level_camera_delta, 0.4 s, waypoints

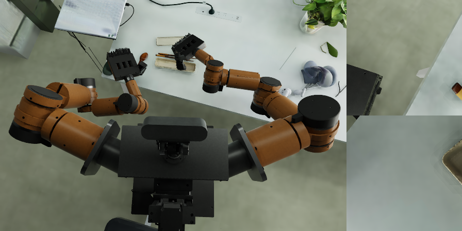R 54 1215 605, 13 91 -40, -10 -39 -92, 75, tips -95 -69 153, -121 -143 147, -96 -161 142, -37 -91 42, -19 -109 35. L -258 1169 564, -10 99 6, -84 -12 53, 84, tips -96 67 155, -126 153 153, -103 174 151, -37 91 42, -19 109 34. Camera 1248, -1 97 24, 100 1 0

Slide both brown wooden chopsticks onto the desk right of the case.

R526501499500500500499t500500500i500500500m500500500r500500499 L500500500500500500499t499501499i501499500m500500500r500500500l500500500
